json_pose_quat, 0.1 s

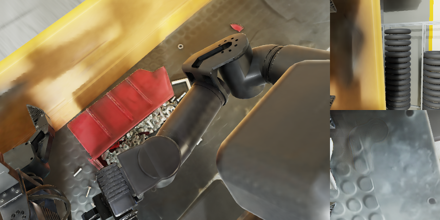R 250 197 10, 10 20 -97, 21 95 22, 94. L 485 225 270, 95 -16 -28, -16 -99 2, 103. Camera 117 129 789, 29 -27 -92, -67 -74 0
{"right": {"position": [0.250, 0.197, 0.010], "rotation": [0.040, 0.113, 0.987, 0.108], "gripper": 0.094}, "left": {"position": [0.485, 0.225, 0.270], "rotation": [0.055, 0.797, -0.059, 0.599], "gripper": 0.103}}

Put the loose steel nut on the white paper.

{"right": {"position": [0.248, 0.194, 0.024], "rotation": [0.040, 0.114, 0.987, 0.107], "gripper": 0.090}}
